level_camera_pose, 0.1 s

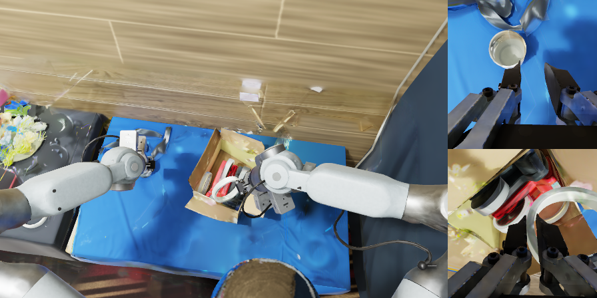R 71 1001 414, -25 93 27, -87 -10 -48, 9. L -226 1065 517, 1 89 45, 100 0 -2, 23. Camera 1181, 2 88 47, 100 -2 0
R518750354475593527413490452009 L443766379501589545600500498023

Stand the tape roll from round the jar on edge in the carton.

R514751357474590534419499441000
